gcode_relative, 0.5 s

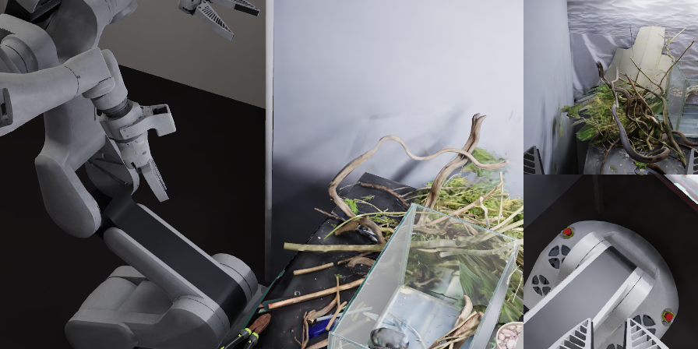R 21 -64 180, 24 17 -96, 65 -76 2, 25. L 18 333 408, 93 0 -36, 0 -100 0, 119. Base. Camera 831 -1151 1311, -35 69 -63, 89 46 0

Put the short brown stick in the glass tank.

T1 G91 G1 X0.0 Y0.0 Z0.0 A0.0 B0.0 C0.0 S26.3
M100 (base) 25.2 2.4 0.0
